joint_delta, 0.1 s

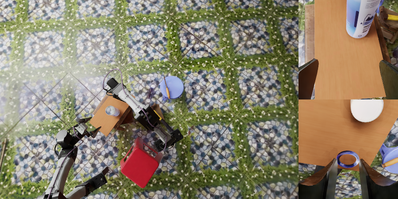R joints 16 130 106 -59 -4 -23, 419 -190 410, 10 10 -99, 63 -78 -1, 31. L joints -19 94 48 17 49 22, 350 67 505, 31 -90 -32, -94 -33 1, 87. Camera 165 -240 1483, 15 -8 -99, -49 -87 0

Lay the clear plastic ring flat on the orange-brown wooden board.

R501491489514501501495
